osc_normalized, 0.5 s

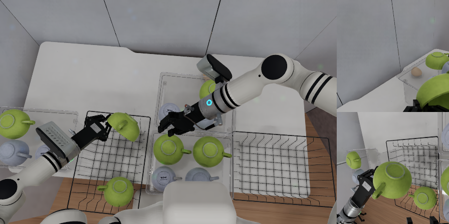R 256 76 357, -30 66 -69, -10 -74 -67, 31. L 297 259 271, 74 -52 -43, -62 -78 -12, 8. Camera 104 59 1032, 29 3 -96, 9 -100 0

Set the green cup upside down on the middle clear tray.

[0.093, 0.157, 0.119, -0.126, 0.306, -0.267, -0.04, 0.051, -0.066, 0.085, 0.110, -0.338, -0.085, 1.00]
